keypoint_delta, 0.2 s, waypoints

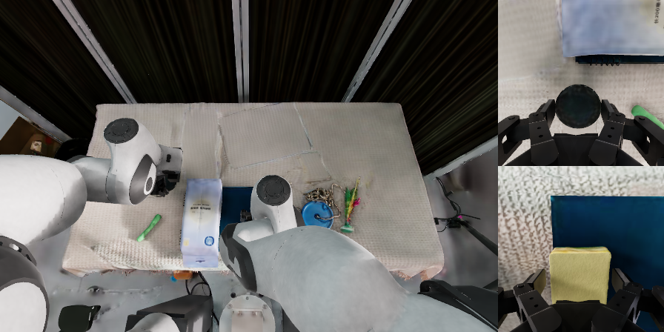R 51 842 162, 0 100 1, -100 0 0, 80. L -258 806 277, 0 100 0, -1 0 -100, 55. Camera 879, 1 93 38, 100 -1 0

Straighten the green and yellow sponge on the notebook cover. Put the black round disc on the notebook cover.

R501498499494501498503500499 L501502501500500540499500460
